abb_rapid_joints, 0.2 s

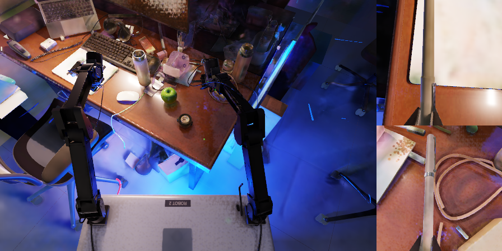R joints 17 138 123 -30 9 8, 617 -139 73, 69 6 -72, 10 -100 1, 8. L joints 5 134 124 -47 -23 -52, 571 417 90, 43 45 -78, 85 -50 18, 10. Camera -111 -26 872, 50 -2 -87, 0 -100 2
T_ROB_R: MoveAbsJ [17.2,137.8,123.3,-30.4,8.7,7.8], vmax, fine, tool0;
T_ROB_R: g_MoveTo 8.0;
T_ROB_L: MoveAbsJ [4.6,134.0,123.9,-47.1,-23.5,-51.9], vmax, fine, tool0;
T_ROB_L: g_MoveTo 10.4;

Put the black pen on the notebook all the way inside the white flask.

T_ROB_R: MoveAbsJ [17.3,137.7,123.2,-30.0,9.2,8.3], vmax, fine, tool0;
T_ROB_R: g_MoveTo 0.0;
T_ROB_L: MoveAbsJ [4.4,133.4,123.8,-47.0,-23.0,-52.4], vmax, fine, tool0;
T_ROB_L: g_MoveTo 0.0;
